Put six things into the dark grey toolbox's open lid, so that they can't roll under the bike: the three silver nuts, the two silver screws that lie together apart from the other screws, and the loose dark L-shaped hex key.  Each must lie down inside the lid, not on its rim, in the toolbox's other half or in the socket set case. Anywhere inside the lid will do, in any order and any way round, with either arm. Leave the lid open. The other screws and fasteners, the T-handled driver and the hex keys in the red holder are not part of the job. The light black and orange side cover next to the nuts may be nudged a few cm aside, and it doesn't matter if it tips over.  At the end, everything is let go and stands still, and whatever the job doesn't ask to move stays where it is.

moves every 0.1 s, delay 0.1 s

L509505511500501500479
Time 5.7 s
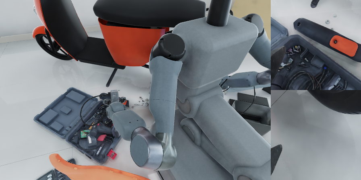C545 R618732504446560559574501567102e691627403 L463701434483557581598505518102e517618303

L518510522500502500479
L523511528500503499485
L523511528500503499500
L522511528500504500500
L523512528500504499500
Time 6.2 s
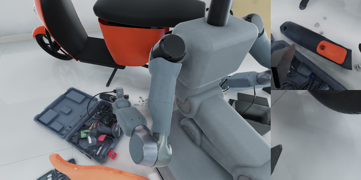C545 R618732504446560559574501567102e691627403 L474706446487557581599505512081e515625308

L522512528500504499500
L522512528500504499500
L522512528499504500500
L522512528499504500500
L522511529500504499500
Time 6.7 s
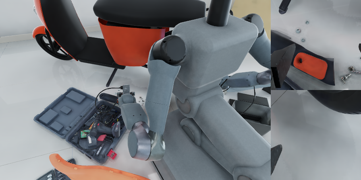C545 R618732504446560559574501567102e691627403 L485712460493558581600505505081e513635317

L522511528500505499500
L522512528500505500500
L522512528500505500500
L522512527499504499500
L522512527499505499500
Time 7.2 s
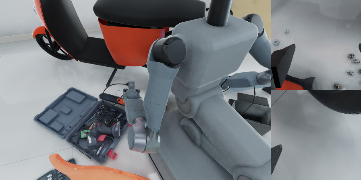C545 R618732504446560559574501567102e691627403 L496718474500559581600504497081e511644328

L523511528500505499500
L522512528499505499500
L523513528499505499500
L521512528500504500500
L522513527499504500500
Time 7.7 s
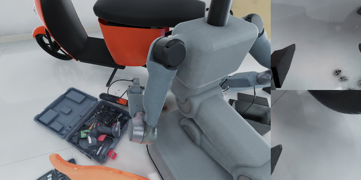C545 R618732504446560559574501567102e691627403 L507724488508560580599503488081e511651341

L522513527499505500500
L522512528500505500500
L522513527500504499500
L523514527499504499500
L521514527499503500500
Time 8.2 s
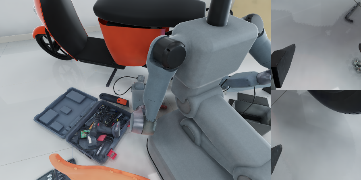C545 R618732504446560559574501567102e691627403 L519731501514560578598502481081e512657355

L521514527500503500500
L521515526500503500500e496505531
L519515524e494503530
L516513520499502500500
L515511516
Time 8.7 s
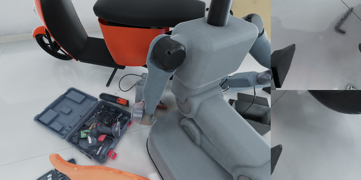C545 R618732504446560559574501567102e691627403 L529737514517561577597502477081e513660368

L506506509
L505505507
L505506508e492499512
L508505509e490498513
L505505507
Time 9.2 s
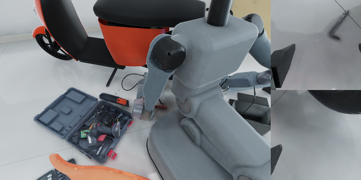C545 R618732504446560559574501567102e691627403 L532740518518561577597501477081e513660374

L504504506
L505503506
L505503506
L504503506e492498509
L502502504e488497508
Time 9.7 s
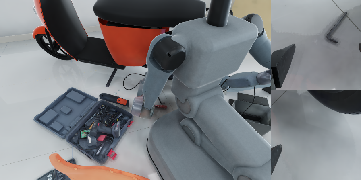C545 R618732504446560559574501567102e691627403 L535742521518561577597500477081e512660378

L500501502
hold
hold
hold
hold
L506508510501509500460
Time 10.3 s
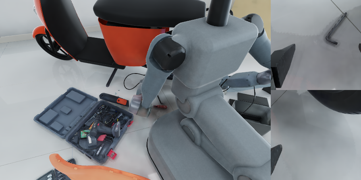C545 R618732504446560559574501567102e691627403 L536742522521560577596501474075e508658385

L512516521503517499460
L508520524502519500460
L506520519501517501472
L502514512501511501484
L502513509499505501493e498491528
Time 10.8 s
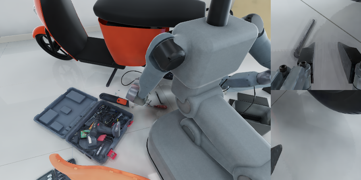C545 R618732504446560559574501567102e691627403 L541748531541557572586502450024e506655400

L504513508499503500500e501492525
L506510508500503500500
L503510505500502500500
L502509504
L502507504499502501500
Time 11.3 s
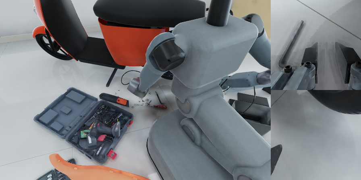C545 R618732504446560559574501567102e691627403 L543753535543556570584502446023e508652410

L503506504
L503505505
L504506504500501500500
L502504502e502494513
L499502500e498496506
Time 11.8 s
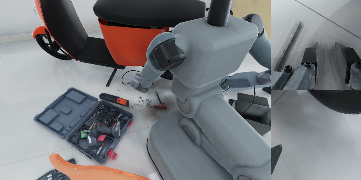C545 R618732504446560559574501567102e691627403 L545755538545556570584501445023e511650416

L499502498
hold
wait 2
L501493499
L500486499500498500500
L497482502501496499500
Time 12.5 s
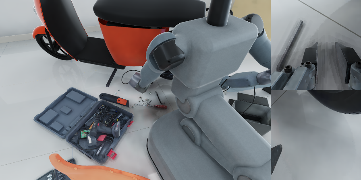C545 R618732504446560559574501567102e691627403 L543753537543558569584503446023e508650415

L496482503502496498500
L484489505502495499500
L477497504501494499500
L478500503501494499500
L483505504500496499500
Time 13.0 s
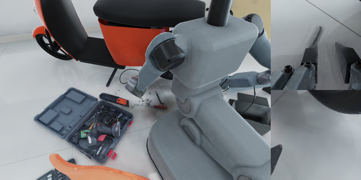C545 R618732504446560559574501567102e691627403 L535748539538555574589502454023e504651410

L488509503e499495512
L491507504500498500500e499494513
L495507504
L500508502
L500507503
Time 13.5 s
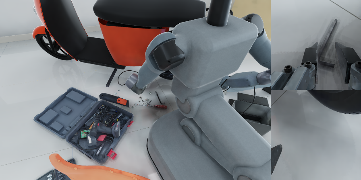C545 R618732504446560559574501567102e691627403 L532752541536555575590502456023e506649415

L499508503
L499508503
L499506502
L498504500
L498501500
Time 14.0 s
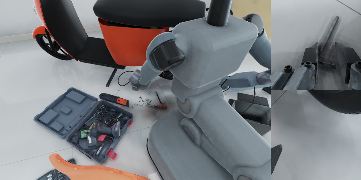C545 R618732504446560559574501567102e691627403 L532755542536555575590502456023e510648420

hold
hold
L499500500500500500478
L499500500500500500478
L500500500500500500488
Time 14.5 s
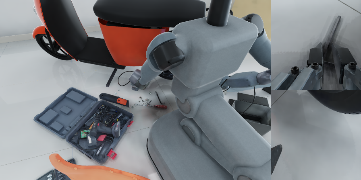C545 R618732504446560559574501567102e691627403 L531755542536555575590502456005e509648419

hold
hold
hold
L493487485
L486474470
L493478476
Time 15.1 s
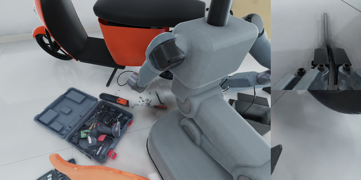C545 R618732504446560559574501567102e691627403 L525752535534557575590503457004e505650414

L511485495502502498497
L513492504
L502500500
hold
hold
